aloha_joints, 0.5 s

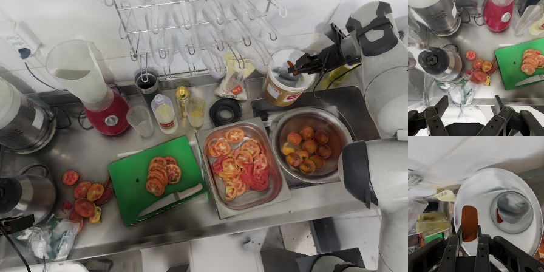R joints 21 43 -46 -91 75 101 -45, 712 -319 425, 22 63 -75, 0 -77 -64, 28. L joints 28 -39 14 -151 0 124 40, 313 552 566, 26 0 -97, 0 -100 0, 88. Camera 222 97 1207, 35 -5 -94, -16 -99 0
[0.485, -0.689, 0.246, -2.640, -0.001, 2.160, 0.690, 1.00, 0.367, 0.749, -0.809, -1.592, 1.301, 1.770, -0.788, 0.31]

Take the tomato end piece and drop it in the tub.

[0.485, -0.689, 0.247, -2.640, -0.001, 2.160, 0.690, 0.99, 0.372, 0.742, -0.808, -1.605, 1.302, 1.775, -0.791, 0.31]
